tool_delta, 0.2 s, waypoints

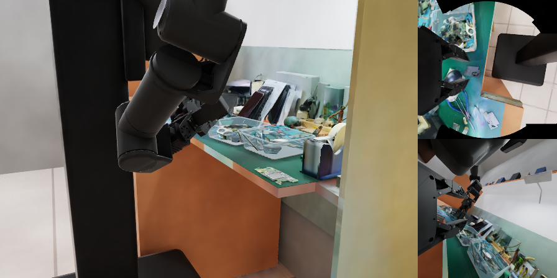R -3 164 988, 31 -21 93, 56 83 1, 65. L -34 258 1295, 3 100 1, -55 1 83, 57. Camera 322, 0 26 97, 100 0 0

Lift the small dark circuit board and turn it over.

R500500500500500500501 L498506501499499499499
